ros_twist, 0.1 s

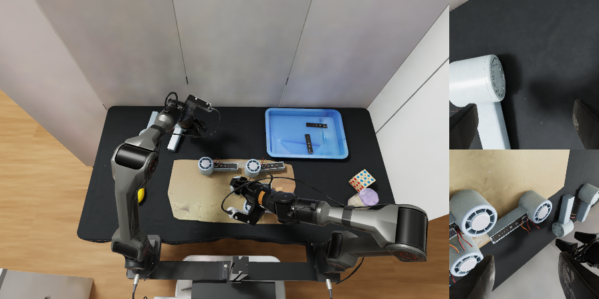R 191 -18 180, 52 47 -71, 11 79 61, 52. L 473 179 96, 33 -5 -94, -42 -90 -10, 81. Camera -110 30 1013, 46 1 -89, 2 -100 0

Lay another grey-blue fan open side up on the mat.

right_twist: {linear: {x: -0.003, y: 0.002, z: -0.005}, angular: {x: 0.00, y: 0.00, z: 0.00}}
right_gripper: {position: 0.052}
left_twist: {linear: {x: 0.036, y: 0.071, z: 0.001}, angular: {x: -0.06, y: 0.11, z: 0.18}}
left_gripper: {position: 0.081}
